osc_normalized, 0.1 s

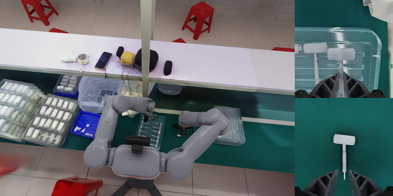R 323 -296 51, 1 0 -100, 0 100 0, 13. L 404 -20 38, 0 0 -100, 99 -13 0, 4. Camera -106 -47 1334, 48 3 -88, 10 -100 1

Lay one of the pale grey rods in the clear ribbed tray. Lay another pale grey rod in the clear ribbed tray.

[-0.011, -0.003, -0.046, 0.000, 0.000, 0.000, 0.69, -0.001, 0.003, -0.024, 0.000, 0.000, 0.000, 1.00]
